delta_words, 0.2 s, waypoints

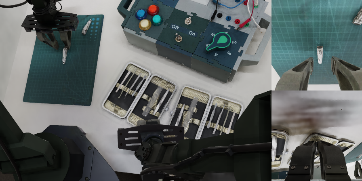R -101 696 122, -23 86 45, -97 -23 -6, 0. L -350 675 362, -3 95 -32, 100 0 -9, 28. Camera 712, -18 94 29, 98 18 0

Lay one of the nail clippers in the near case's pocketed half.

R right 6 down 8 near 3 tipnear 1 tipright 1 L left 3 up 1 away 1 tipaway 0 open 1
